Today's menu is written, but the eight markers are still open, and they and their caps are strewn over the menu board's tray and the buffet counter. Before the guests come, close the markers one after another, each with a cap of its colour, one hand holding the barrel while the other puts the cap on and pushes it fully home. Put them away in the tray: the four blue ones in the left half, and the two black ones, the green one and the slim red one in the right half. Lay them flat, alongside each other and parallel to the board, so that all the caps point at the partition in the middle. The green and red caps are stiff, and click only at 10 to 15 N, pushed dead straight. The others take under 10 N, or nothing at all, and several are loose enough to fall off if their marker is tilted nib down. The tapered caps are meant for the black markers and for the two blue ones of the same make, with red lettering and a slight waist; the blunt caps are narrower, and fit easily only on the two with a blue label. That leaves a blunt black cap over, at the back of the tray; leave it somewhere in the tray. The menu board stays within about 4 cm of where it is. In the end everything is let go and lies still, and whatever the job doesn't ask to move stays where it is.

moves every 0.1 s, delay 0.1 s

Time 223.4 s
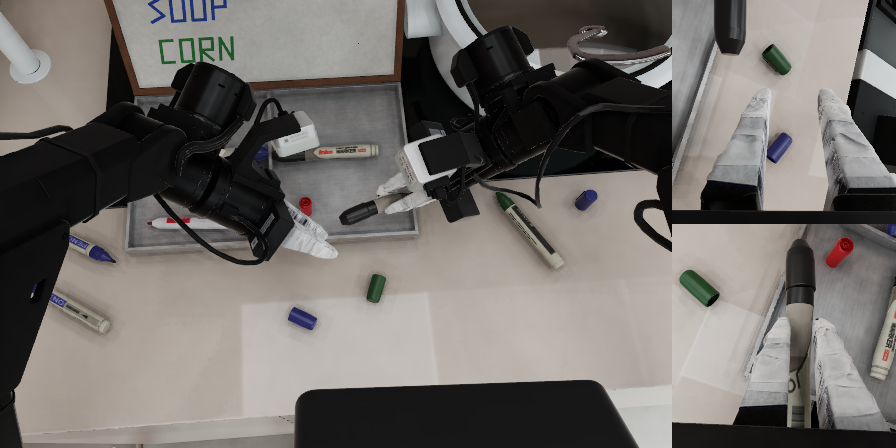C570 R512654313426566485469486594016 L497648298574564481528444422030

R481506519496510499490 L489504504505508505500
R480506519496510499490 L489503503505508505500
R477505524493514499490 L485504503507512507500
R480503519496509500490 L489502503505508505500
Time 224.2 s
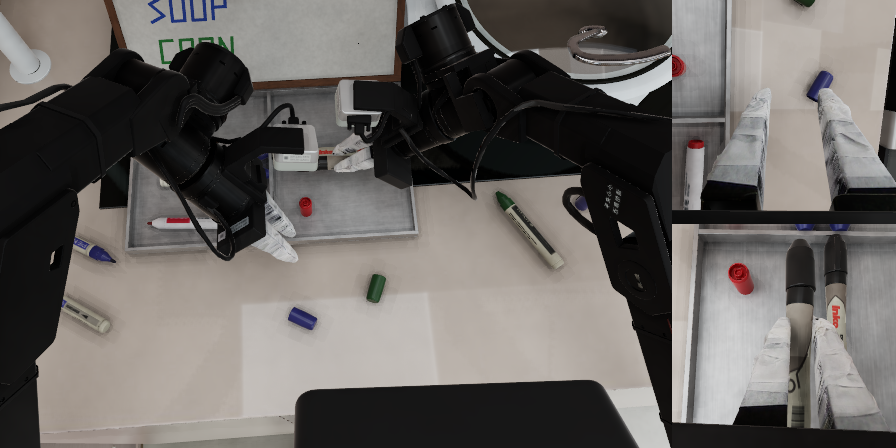C570 R498660328425566499499500600016 L486650299553581475507467406030

R496517499 L489502503505508505500
R496514498 L493502502503505503500
R495513498 L493501501503505503500
R496510497 L495500501501503502500
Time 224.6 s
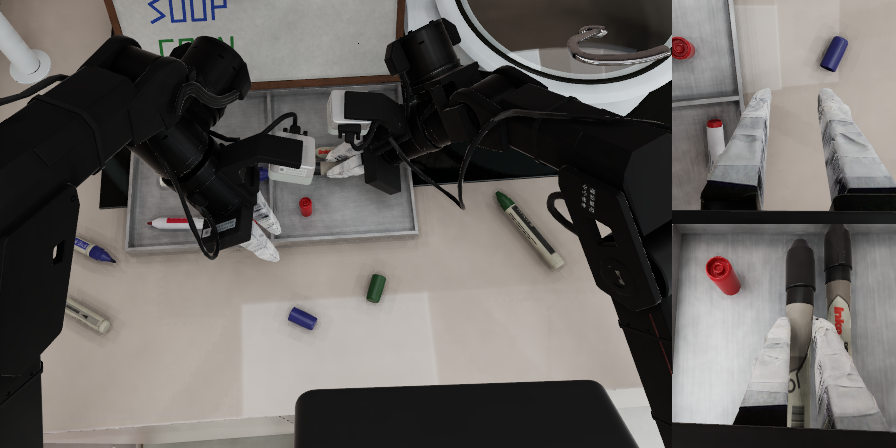C570 R497665329425566499498500600016 L483650299546586475500472404030

R493507496 L498500501
R491502497
R489501497
R491501498
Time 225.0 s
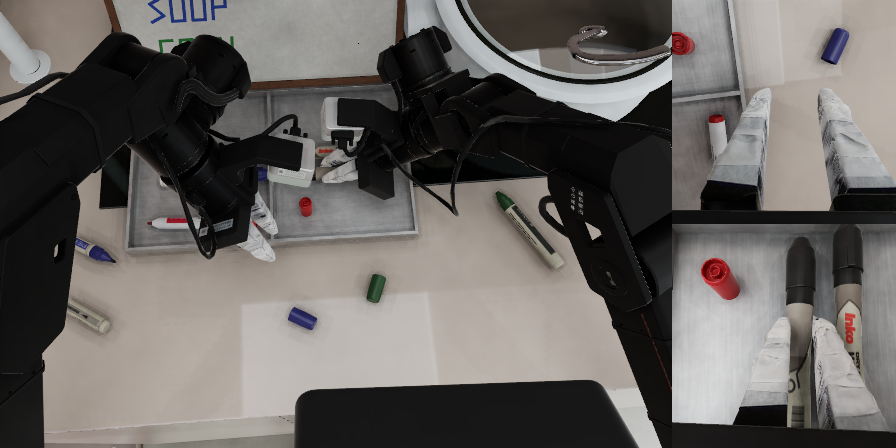C570 R495667328425566499498500600016 L482650299544586475499473404030

R491501499
R491502498
R490501498
R493501497500499500514
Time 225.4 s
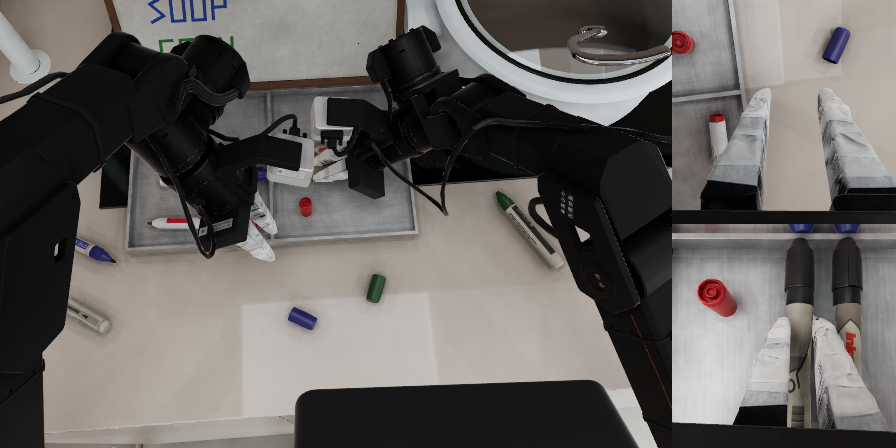C570 R493668328426567499499501600016 L482650299544586475499473404030

R495501497500499501508
R495501497500499501505
R498501497
R498501497
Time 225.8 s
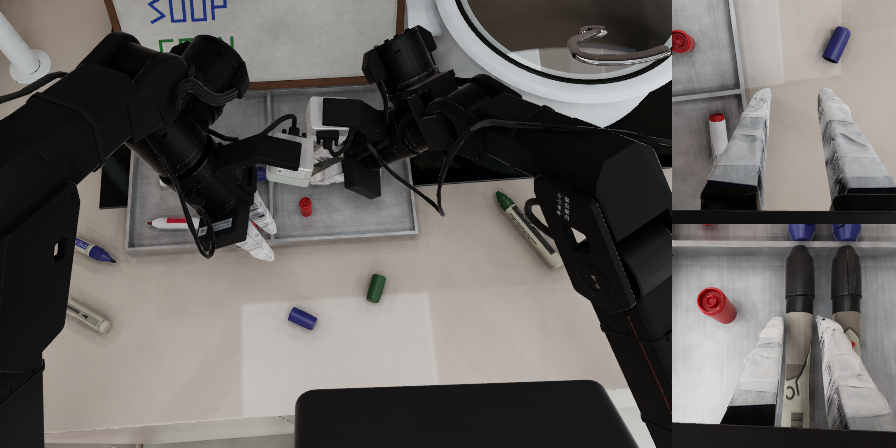C570 R492667328425566499498500600024 L482650299544586475499473404030

R498501497
R498500498
hold
hold
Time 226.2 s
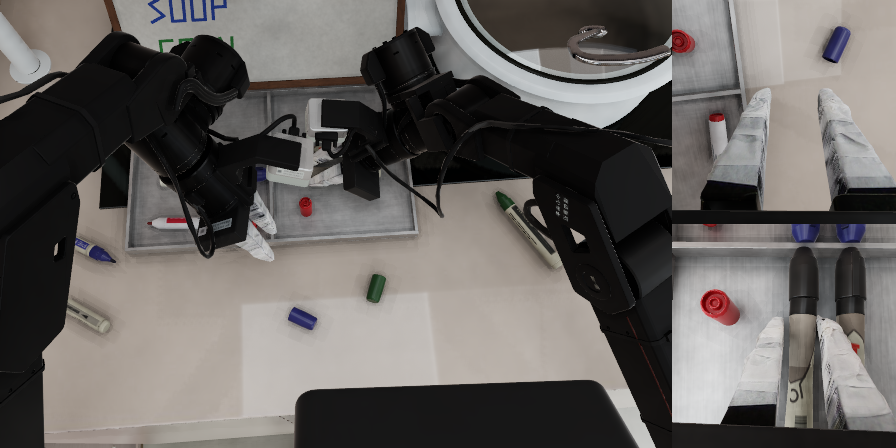C570 R491667328425566498498500600024 L482650299544586475499473404030

hold
R500494500 L492499500504506503500
R500487500 L485498499508512506500
R500476500 L484496500509514508500
R500470500 L486495500510514508500
R506470491503500502500 L491496502510514507500
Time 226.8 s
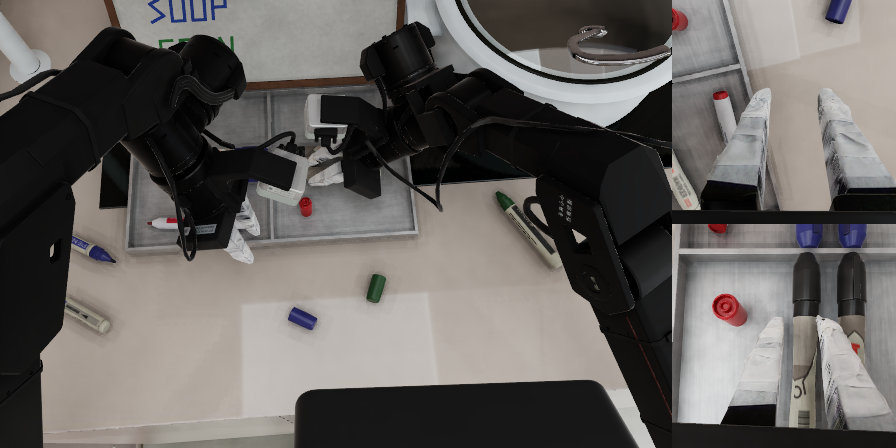C570 R491664327426567497498502600024 L476651299532592477485481403030

R512475481504501503500 L496497503510515507500
R518485470503501503500 L501499504510515507500
R520493465503500503500 L504500505510516507500
R521497464502500502500 L506501506510516507500
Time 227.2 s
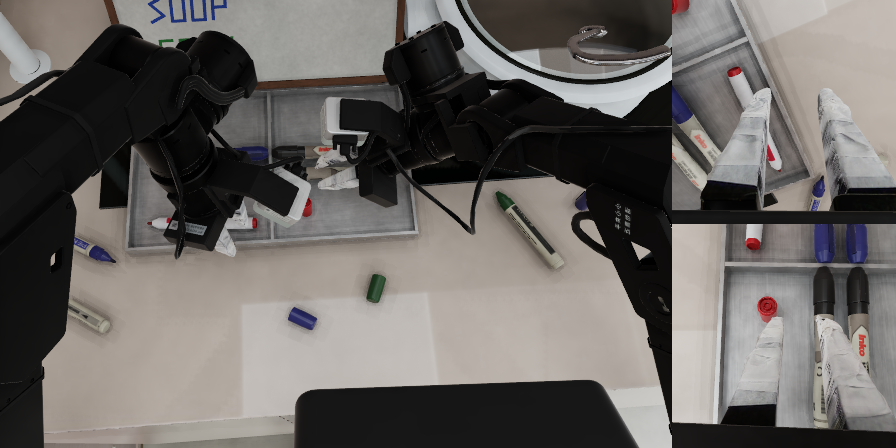C570 R496655320423563501499497600024 L473650301517597485467491406030

R521495464502500502500 L507501507510516507500
R520492465503500503500 L509503507509516508500
R520492465504501504500 L511504508509515507500
R520494466503501503500 L514505509509516507500
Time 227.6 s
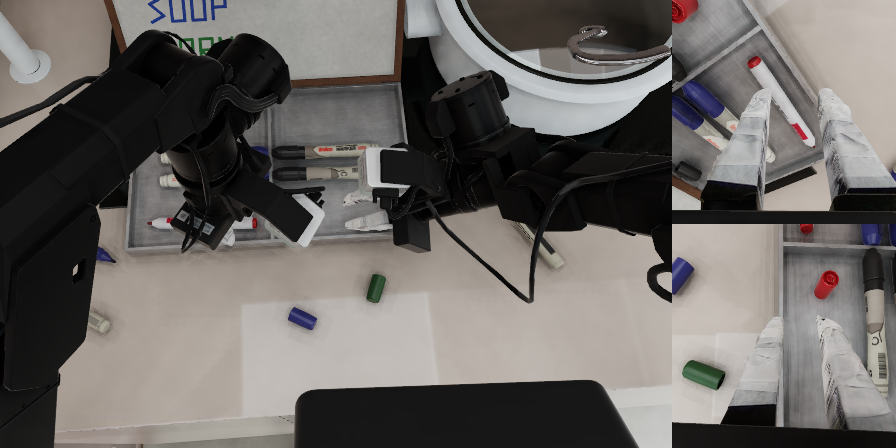C570 R504653306419559504500492600024 L474651305502600497447498416030

R520497466503500503500 L514505510509516508500
R517498471503500502500 L518506511510516507500
R515500475502500502500 L521507511510516507500
R509500486 L523507511508515507500
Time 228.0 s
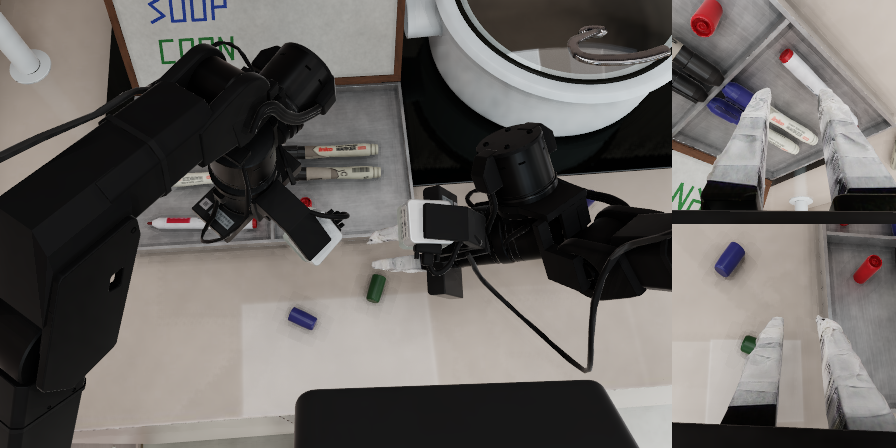C570 R510653296418556506500489599024 L477652309492599509432501427030

R505500494 L524507511507512505500
R501498500 L522508510506510504500
R501497501 L515507505503506503500
R501497501 L512507503502505502500
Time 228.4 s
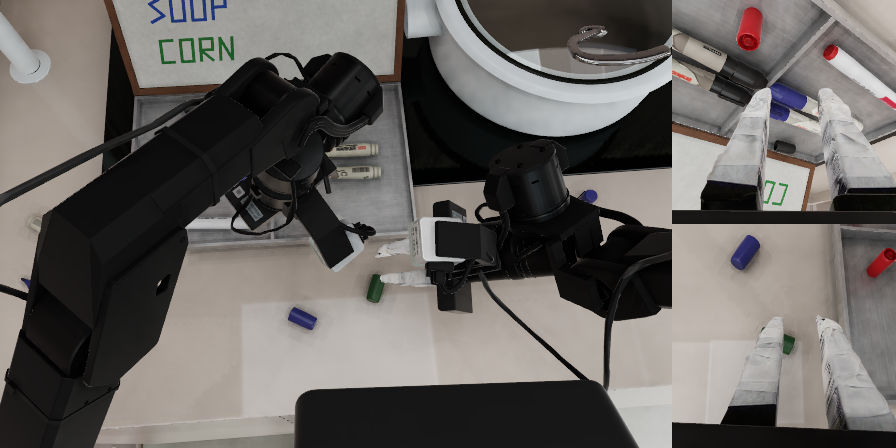C570 R512653293417556506500489599024 L484654314486597520422502438030

R501498501 L511507504502505502500
L510506503502504502500
L510506503502504502500
L509506503502504502500
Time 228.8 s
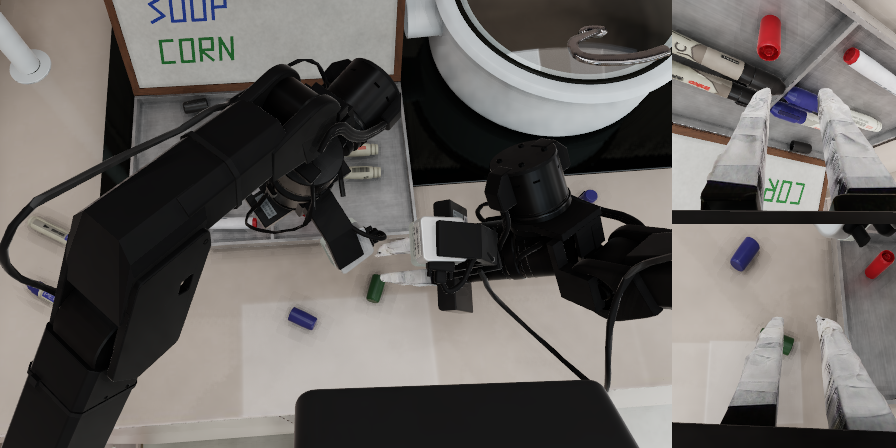C570 R512653293417556506500489599024 L486655316485596523418501442030

L509506503502504501500
L509505503502503501500
L507503502
L506502500
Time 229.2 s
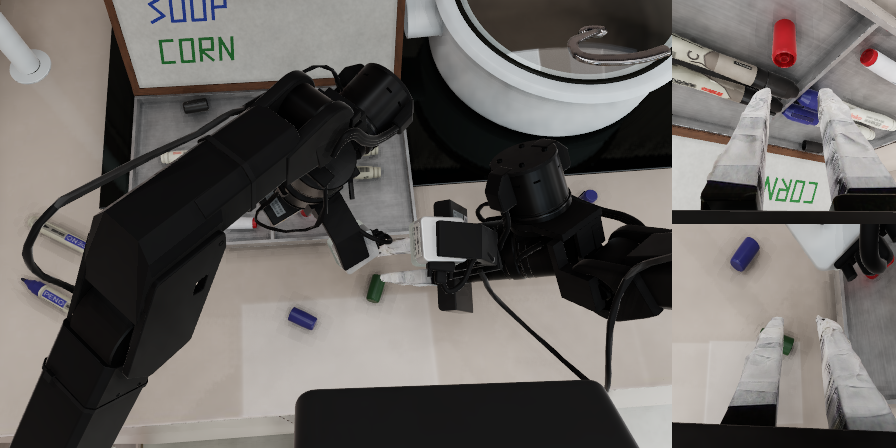C570 R512653293417556506500488599024 L488657318484595526416501445030

L504501499
L502500499
L502500499
L502499499
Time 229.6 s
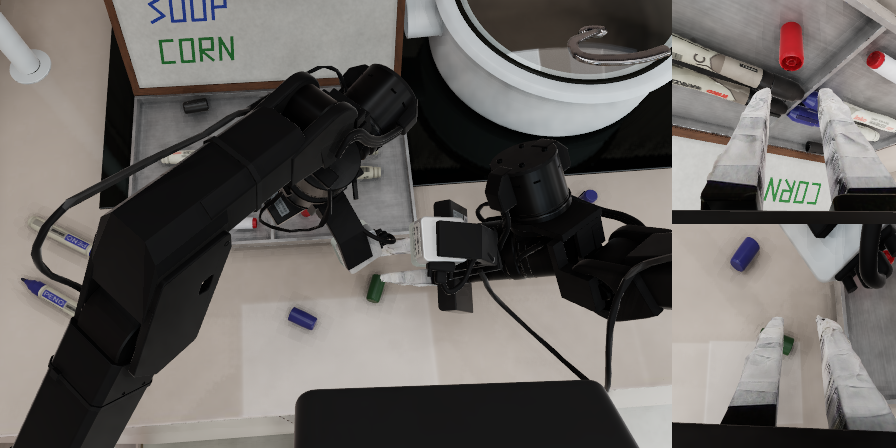C570 R512653293417556506500488599024 L489658318484595526416501446030

L502499499
hold
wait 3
L501509499
L501518499
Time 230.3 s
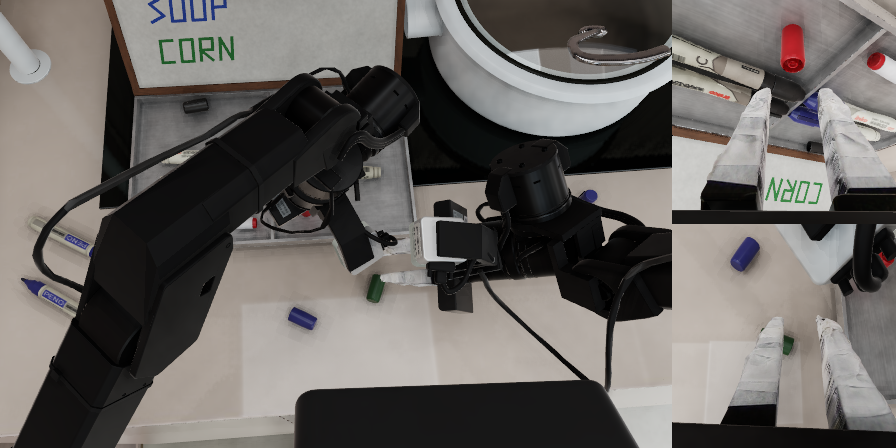C570 R512653293417556506500488599024 L490658318484595526416501446030

L500521498
L499520498
L499511499
L499504499
